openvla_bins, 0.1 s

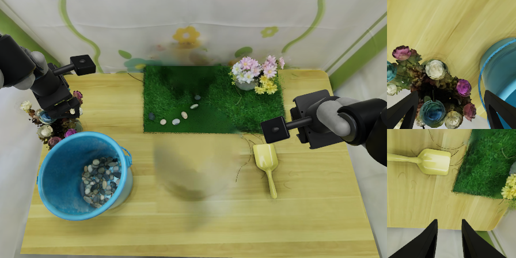R 235 -3 515, 1 18 98, -25 -95 18, 26. L -318 -65 588, 1 35 94, 58 76 -29, 73. Camera 731, -2 -33 -95

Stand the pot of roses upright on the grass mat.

128 128 128 128 128 128 74 118 128 124 129 123 115 215
